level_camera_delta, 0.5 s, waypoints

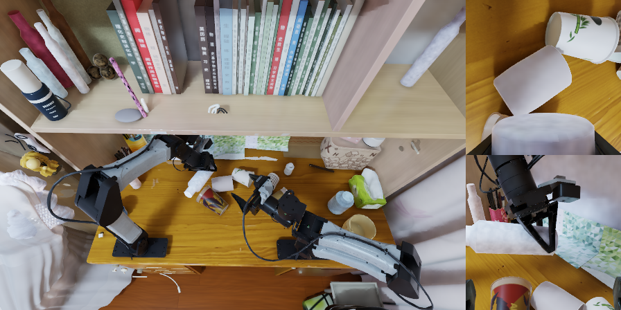R 41 682 315, -76 10 65, 65 0 76, 92. L -90 761 427, 51 86 5, 84 -48 -26, 51. Camera 911, 1 84 54, 100 -1 0

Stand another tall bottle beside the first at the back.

R500500500 L550495469444470491459
